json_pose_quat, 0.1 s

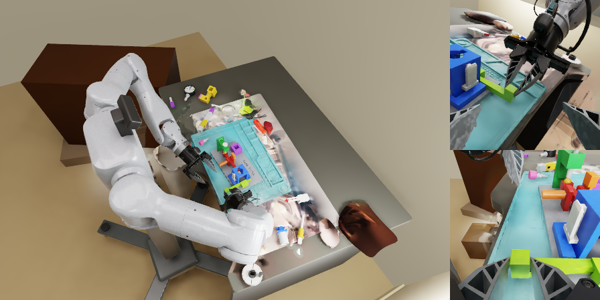R 318 -93 32, -4 86 -51, 100 5 0, 18. L 269 -19 80, 38 -84 -39, -83 -49 26, 82. Camera 68 -577 1118, 26 51 -82, 89 -45 0
{"right": {"position": [0.318, -0.093, 0.032], "rotation": [0.360, -0.598, -0.629, -0.343], "gripper": 0.018}, "left": {"position": [0.269, -0.019, 0.080], "rotation": [0.362, 0.756, -0.351, 0.416], "gripper": 0.082}}

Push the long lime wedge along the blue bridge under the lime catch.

{"right": {"position": [0.324, -0.093, 0.032], "rotation": [0.360, -0.599, -0.628, -0.342], "gripper": 0.001}, "left": {"gripper": 0.083}}
